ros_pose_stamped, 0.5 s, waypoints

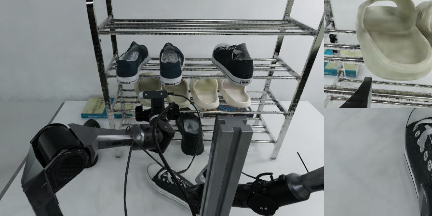R 171 -6 95, 44 73 -53, 80 -58 -14, 3. L 408 93 249, 97 9 -21, 9 -100 0, 93. Camera -242 69 678, 83 0 -56, 1 -100 0
right_pose: {position: {x: 0.1713, y: -0.0059, z: 0.0954}, orientation: {x: -0.795, y: -0.364, z: -0.400, w: 0.275}}
right_gripper: {position: 0.0026}
left_pose: {position: {x: 0.4076, y: 0.0931, z: 0.2491}, orientation: {x: -0.777, y: -0.036, z: -0.628, w: 0.028}}
left_gripper: {position: 0.0931}

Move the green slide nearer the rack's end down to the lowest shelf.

right_pose: {position: {x: 0.1663, y: -0.0797, z: 0.1907}, orientation: {x: -0.818, y: -0.315, z: -0.405, w: 0.259}}
right_gripper: {position: 0.0000}
left_pose: {position: {x: 0.4685, y: 0.1090, z: 0.2312}, orientation: {x: -0.775, y: -0.038, z: -0.630, w: 0.029}}
left_gripper: {position: 0.0936}
